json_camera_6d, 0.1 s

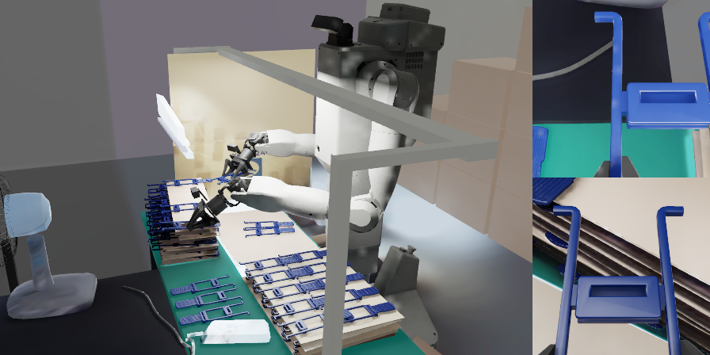R -155 -3 2166, -55 73 -40, -75 -23 62, 57. L -261 169 1791, -78 62 -6, -33 -33 88, 5. Camera 960, 0 -94 -34
{"right": {"position": [-0.155, -0.003, 2.166], "rotation": [-0.362, -0.644, -0.674, -0.749, -0.229, 0.621], "gripper": 0.057}, "left": {"position": [-0.261, 0.169, 1.791], "rotation": [-0.530, -0.711, -0.462, -0.333, -0.327, 0.884], "gripper": 0.005}}

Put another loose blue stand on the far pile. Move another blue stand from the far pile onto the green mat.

{"right": {"position": [-0.191, -0.001, 2.156], "rotation": [-0.410, -0.659, -0.630, -0.663, -0.260, 0.703], "gripper": 0.030}, "left": {"position": [-0.254, 0.203, 1.784], "rotation": [-0.538, -0.706, -0.460, -0.334, -0.322, 0.886], "gripper": 0.000}}
